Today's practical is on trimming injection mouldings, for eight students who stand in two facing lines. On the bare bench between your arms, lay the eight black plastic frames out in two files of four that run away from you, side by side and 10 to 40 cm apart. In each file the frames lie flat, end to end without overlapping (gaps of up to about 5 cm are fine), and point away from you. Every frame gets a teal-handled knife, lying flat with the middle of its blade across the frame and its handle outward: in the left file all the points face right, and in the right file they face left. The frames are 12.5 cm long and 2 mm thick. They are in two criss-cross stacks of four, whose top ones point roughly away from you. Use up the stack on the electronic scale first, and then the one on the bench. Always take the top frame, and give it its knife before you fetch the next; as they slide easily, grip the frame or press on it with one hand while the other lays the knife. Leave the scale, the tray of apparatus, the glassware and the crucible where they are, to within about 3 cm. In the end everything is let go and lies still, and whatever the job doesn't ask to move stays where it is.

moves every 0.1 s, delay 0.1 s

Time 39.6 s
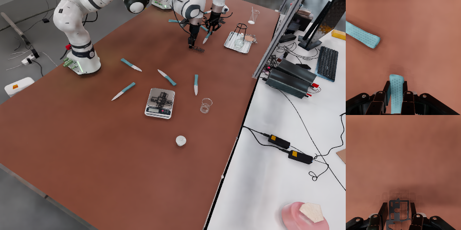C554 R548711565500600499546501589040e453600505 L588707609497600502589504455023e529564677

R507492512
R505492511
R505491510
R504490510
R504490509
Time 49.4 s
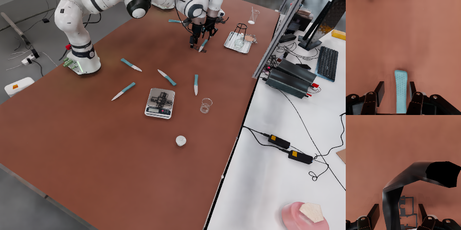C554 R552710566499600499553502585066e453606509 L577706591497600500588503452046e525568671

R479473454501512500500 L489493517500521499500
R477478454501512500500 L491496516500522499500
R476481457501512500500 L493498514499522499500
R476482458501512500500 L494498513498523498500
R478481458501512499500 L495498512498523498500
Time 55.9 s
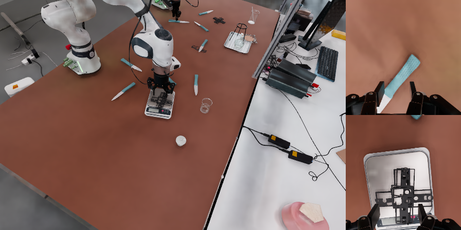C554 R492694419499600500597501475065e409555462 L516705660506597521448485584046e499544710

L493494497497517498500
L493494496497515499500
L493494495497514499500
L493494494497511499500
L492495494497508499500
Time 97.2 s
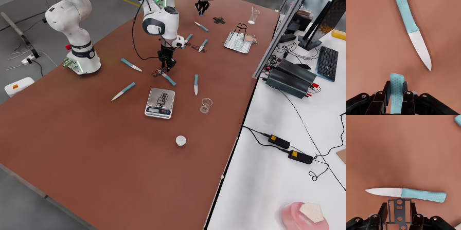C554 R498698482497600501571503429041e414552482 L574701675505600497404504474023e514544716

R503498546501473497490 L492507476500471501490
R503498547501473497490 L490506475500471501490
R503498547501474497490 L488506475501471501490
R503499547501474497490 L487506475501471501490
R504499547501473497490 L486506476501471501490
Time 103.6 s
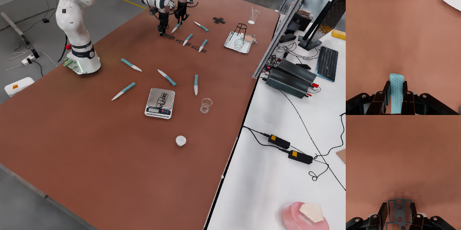C554 R491712602497600500545501589041e441581516 L526706638499600504589502455023e508546702

R499509499 L479510464
R499509500 L482511469
R499508501 L487510478503500501490
R499508502 L491512484503500501490
R498508502 L493513489503500501490
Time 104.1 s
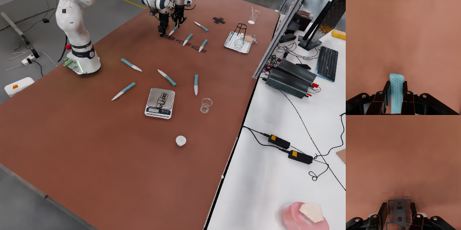C554 R492712601497600499545502589041e441581516 L521707627499600502589501455023e510548696

R498508503 L494513491503501500490
R499507503 L494513492503501500490
R500505503 L494513491
R501503503 L495512491
R502501502 L497512491
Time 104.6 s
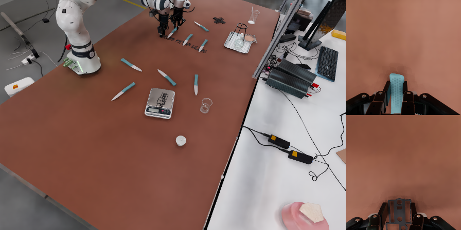C554 R491714601497600500545502589041e441582516 L519710624499600503589503455023e512550692

L498511493
L499509495e497506486
L500508496e496505489
L499506497
L498505497
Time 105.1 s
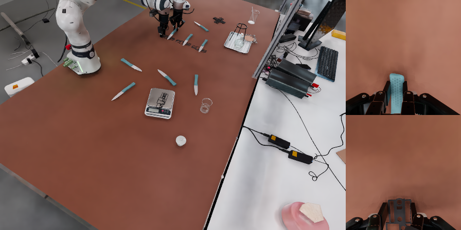C554 R491714601497600500545501589041e441582516 L518712623499600504590503456023e512552689

L499505498
L500505498
L500504498
L499504499
L499502499
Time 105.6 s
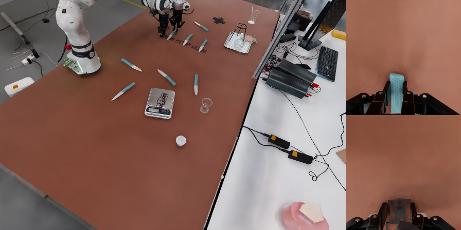C554 R491714601497600500545501589041e441582516 L518713622499600504589503455023e511552688

hold
L499502501
L500502502
L500502502
L500502502
L500502502
L500502502
L500502502
L500502502
R500500500 L500499502501500500523
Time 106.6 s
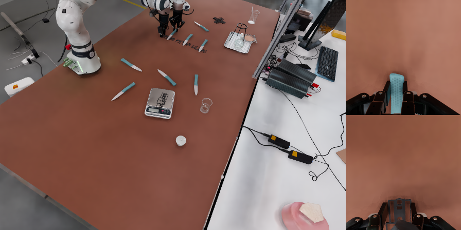C554 R491714601497600500545501589041e441582516 L518713622499600504589503455023e511552687

L500497502501500500523
L500497502501500500523
L500496501500500500515
L500495500500500500506
L501494500
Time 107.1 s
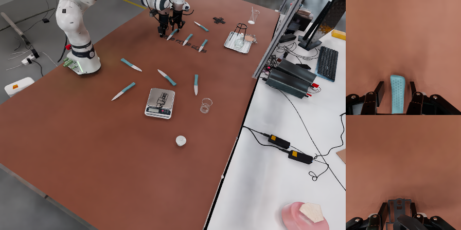C554 R491714601497600500545501589041e441582516 L518714623499600505589503455046e512553687

L501494500
L501494500
L501494500
L501494500
L501494500
L501494500
L501494500
L501494500
L501494500
R500496500500501500525 L501490500
R500492500500501500525 L501486500
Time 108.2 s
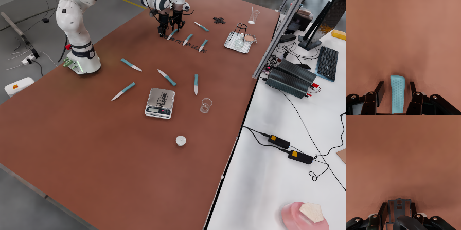C554 R491714601497600500545501589041e441582516 L518714623499600505589503455046e512553687

R500482498500501500525 L503476500
R500471497500501500517 L505467501
R499463486500504500508 L513462502500508499500
R497457473499506500500 L521461504499516499500
R494460458498509501500 L528466507499522500500
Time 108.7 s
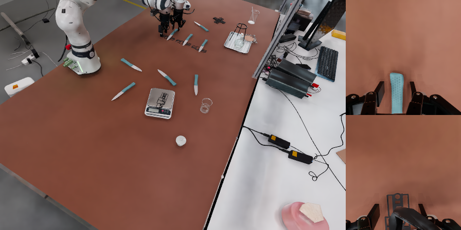C554 R494712601498600503547499588066e441581514 L519710622498600506587505451046e511551689

R490464447497511501500 L532473509499525500500
R486471441497512501500 L533479510500526500500
R484475440497512500500 L532484510500527500500
R483479441497513500500 L532486509500528500500
R483481442497513499500 L533487508500529500500
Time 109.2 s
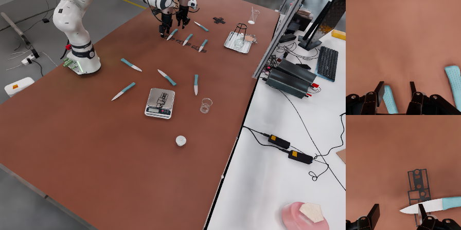C554 R496705585497600503557500582066e438573505 L529705624498600506567506426046e512549694

R483482443497514499500 L535488508501529499500
R484482444497514499500 L536489508501529499500
R484482444497514499500 L537490507501529499500
R485482444498514499500 L537491507501529499500
R485483443498515499500 L538493507501529499500
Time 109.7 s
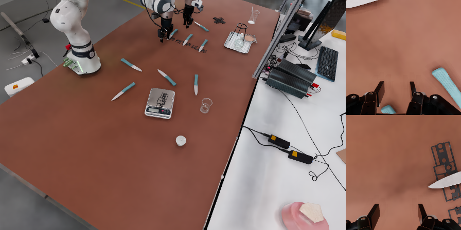C554 R496704567497600503568500574066e433566497 L540704626498600507537507407046e515549696

R485483443497515499500 L538494507501529499500
R485484443497514499500 L537495507502529499500
R485484444497514499500 L537495507502529499500
R486484445497514499500 L537494506502529498500
R486484445497513499500 L537494506502529498500
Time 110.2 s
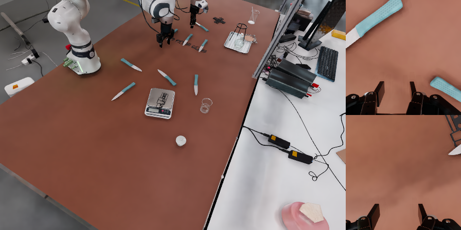C554 R496703548497600504579500562066e427560491 L551704629500600508501508400046e519550695

R487484445497513499500 L537494507502529498500
R487485445497512499500 L537494507502529499500
R487485444497512499500 L538494507502529499500
R487486444497512499500 L538494507502529498500
R488486444497512499500 L538494507502529498500
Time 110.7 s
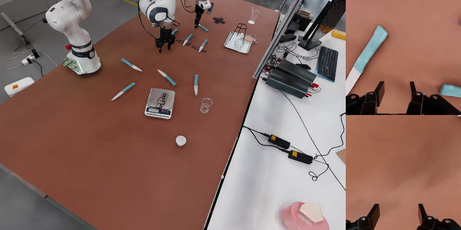C554 R496702530497600504588501548066e421556486 L563704630503600508465509407046e523552695

R488486444496511499500 L537494507502529498500
R488486445497511499500 L537494507501529498500
R488487446497511499500 L537495507501529498500
R487487447497512499500 L535495506501526498500
R487487447497512500500 L533495504501524498500
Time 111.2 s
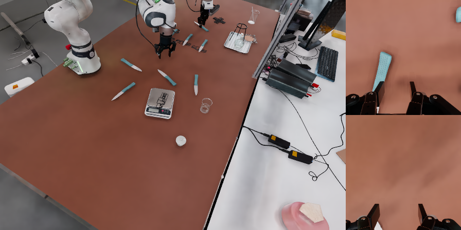C554 R496701511498600503594500535066e417553483 L574705633506599508435510425046e527553695

R487487448497511500500 L528495502500519498500
R488487448497511500500 L524495502500515498500
R488487448497511500500 L520494501499509497500
R488487449498512500500 L517494501499506497500
R488487450498512500500 L514494500499503497500
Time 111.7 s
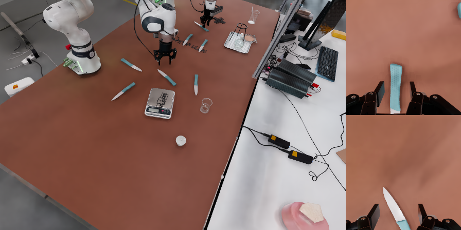C554 R496700492499600502598501521066e414552479 L582705635508599508421511440046e530554695

R488487451498512500500 L513494500499502498500
R488487452498511500500 L511494500
R489487453498511500500 L510494500
R490487453498511500500 L508494500
R492486453498512500500 L507493500
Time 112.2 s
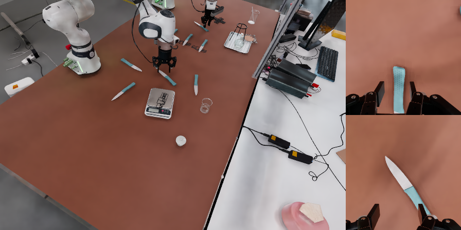C554 R496700473499600502600501506066e412552476 L583705634508599508420511441046e531555695

R494486454499512500500 L507493501
R495486454499512500500 L507493501
R495486455500512501500 L506493501
R495488456500512501500 L503494500
R495489457501511502500 L500495499
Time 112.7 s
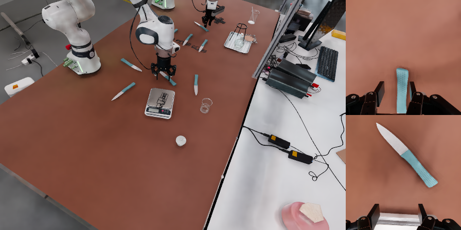C554 R495698454501600500600499491066e410552472 L585705635509599508420512441046e532555695

R495491458501511502500 L498496499
R496492458501511503500 L498496500
R497493458502512503500 L498498501
R498494460502510503500 L498499503
R499494465502508502500 L497500503
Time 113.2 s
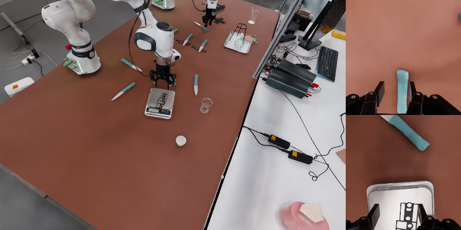C554 R495696433501600498597499477066e410553467 L586703634510599507420512442046e531554696

R499494476502506502500 L497501503
R498494482502503502500 L498501502
R498493486502502502500
R498493489502501502500
R497493491502500502500
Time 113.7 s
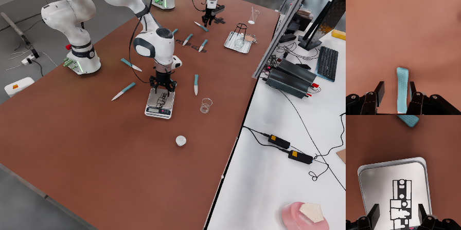C554 R495696424501600498596498472066e411555463 L585703635509599507420512442046e531554696

R497493493502500503500
R497493494502500503500
R497493498502500502500
R497493498
R496493498
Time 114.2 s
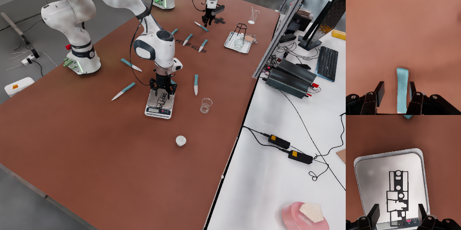C554 R495696420501600499596499472066e412556461 L585703635510599507420512441046e531554696

R496492498
R496492498502500502500
R496492500502500502500
R496493502502500502500
R496493504502500502500
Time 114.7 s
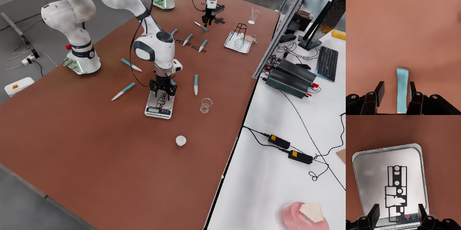C554 R495696417501600498596498472066e412557460 L585703635510599507420512441046e531554696

R496493505502500502500
R496493506502500502500
R496493506502500502500
R497493505
R498493505
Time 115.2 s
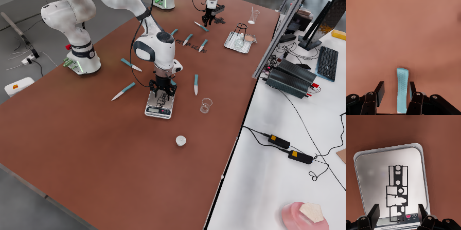C554 R495696417500600499596500472066e412557460 L585703635510599507420512441046e531554696

R498494504
R498495504
R498496503
R498497502
R497499501
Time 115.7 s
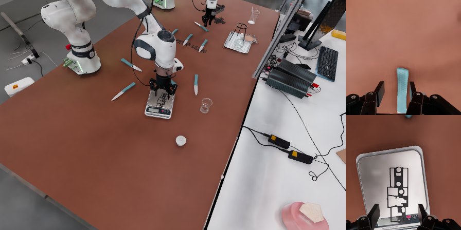C554 R495695418499600500596501472066e411556461 L585703635510599507420512441046e531554696

R497500501
R497501501
R497501500
hold
hold
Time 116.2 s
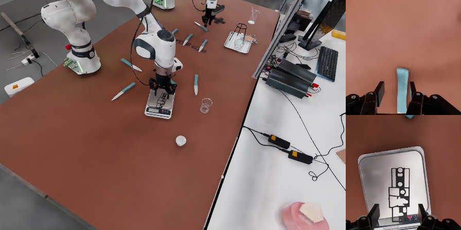C554 R494694419499600500596501472066e411556461 L585703635510599507420512441046e531554696

hold
hold
hold
hold
hold
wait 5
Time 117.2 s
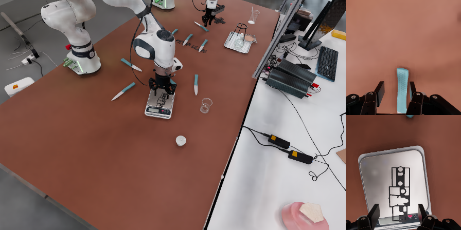C554 R494694418499600500596501472066e411556461 L585703635510599507420512441046e531554696

R503503509 L499509500
R504506517 L498518500
R506510526 L497525500
R507513529 L497529499
R508514528 L498528498
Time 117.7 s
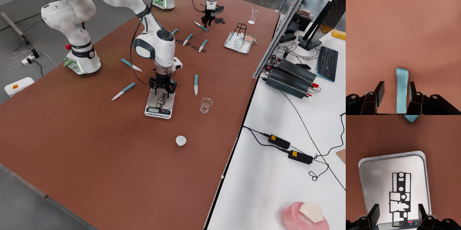C554 R495696422500600501596500473066e411556462 L585707635510599507420512442046e532555695

R506511520 L499521497
R505513512 L501513497
R504514505 L502506496
R504516502 L503503495
R505518502 L503502495
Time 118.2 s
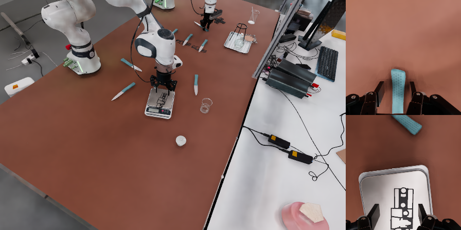C554 R496698428500600501596500474066e412556463 L584712636509599507420511441046e536558693

R505518501 L503502495
R505518501 L503502496
R505518500 L502502497
R505516500498502502500 L502502499
R505512499498502502500 L501502500
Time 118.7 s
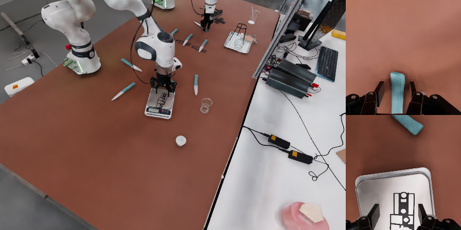C554 R496702429500600502596500473066e414557461 L584712635510599507420512441046e536558692

R505509498
R506507497
R506507497
R506507497
R506506497
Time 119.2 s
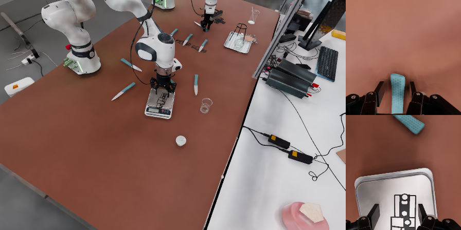C554 R495704430500600501596501473066e415558461 L585713634510599507420512441046e536559692

R506505498
R504503498
R502501498
hold
hold
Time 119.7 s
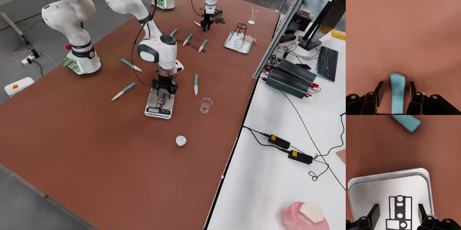C554 R497706429499600500596501471066e417560460 L585713634510599507420512441046e536559692

R498498501
R498499501
R498499501
R498499501
R498499501
R498499501
R498499501
R498499501500500500460 L500498500500500500460
R498499501500500500460 L500498500500500500460
R498499501500500500460 L499499500500500500460
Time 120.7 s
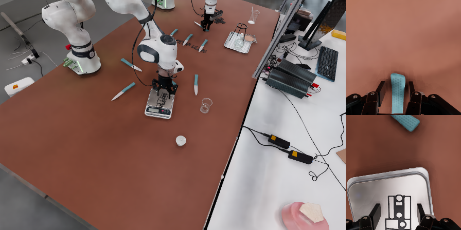C554 R497705429499600500596501471057e417560460 L585713635510599507420512441037e536559692

R498499501500500500460 L499500500500500500467
R498501502501500500460 L499500500499500500476
R499501501501500500460 L499500500499500500477
R499501501501500500460 L499500500499500500477
R499501501
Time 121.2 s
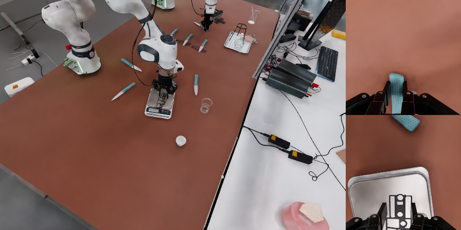C554 R497705429499600500596501471042e417559460 L585713635510599507420512441023e536559692

R499501501
R499501501
R499501501
R499501501
R499501501
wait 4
